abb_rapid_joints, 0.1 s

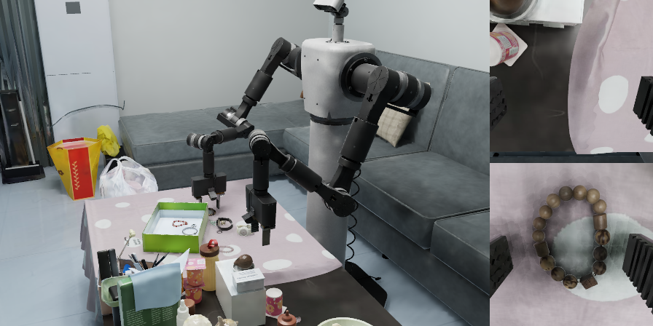R joints -59 85 51 -74 23 95 -60, 481 -151 26, 0 0 -100, 99 11 0, 70. L joints -111 -91 102 -108 -6 129 -16, 483 432 191, -1 -2 -100, 2 -100 2, 80. Camera 984 1680 916, -32 -88 -34, -94 34 0
T_ROB_R: MoveAbsJ [-59.4,85.1,50.9,-73.9,22.5,95.3,-60.3], vmax, fine, tool0;
T_ROB_R: g_MoveTo 69.8;
T_ROB_L: MoveAbsJ [-110.7,-90.8,101.5,-108.4,-5.7,128.8,-15.6], vmax, fine, tool0;
T_ROB_L: g_MoveTo 80.0;

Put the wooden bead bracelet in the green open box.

T_ROB_R: MoveAbsJ [-59.8,85.4,50.7,-72.5,21.9,93.9,-60.5], vmax, fine, tool0;
